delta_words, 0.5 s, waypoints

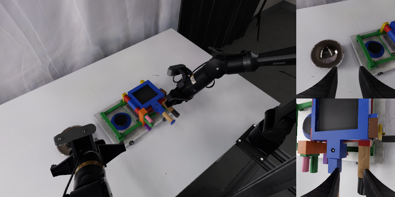R 88 574 423, -51 86 4, 71 40 57, 33. L -154 470 208, -30 63 71, 93 3 37, 30. Camera 697, 0 79 61, 100 0 0

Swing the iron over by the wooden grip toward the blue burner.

R right 15 down 10 away 8 tipaway 1 tipright 6 open 1 L right 0 open 1
